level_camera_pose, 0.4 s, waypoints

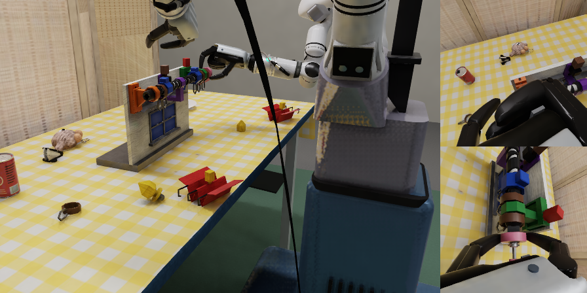R -41 199 1136, -68 57 -47, -73 -61 31, 31, tips -7 73 133, -6 126 140, -14 89 85, -32 88 81, -51 93 79. L -133 86 824, -67 65 36, 58 16 80, 32, tips 13 68 134, 15 122 140, 20 86 84, 37 87 77, 55 94 72. Camera 391, 0 35 93, 100 0 0
R490550534432557453427439531031t500500500i500500500m500500500r500500500l500500500 L467522456433565536558516580032t500500500i500500500m500500500r500500500l500500500

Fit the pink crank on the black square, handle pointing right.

R490550534428553455432434531000 L467522456433565536558516580036t500501500i500499500
